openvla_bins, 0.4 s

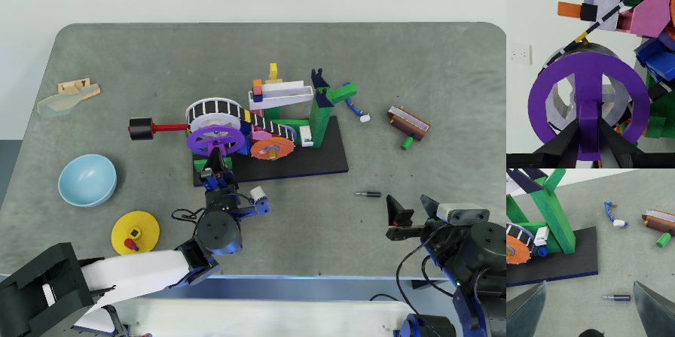R 286 59 686, -22 -59 77, 96 2 29, 69. L -71 -29 722, -11 -90 43, 16 41 90, 14. Camera 851, -1 -43 -90

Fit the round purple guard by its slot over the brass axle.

128 128 128 128 128 128 202 129 123 128 130 135 126 0
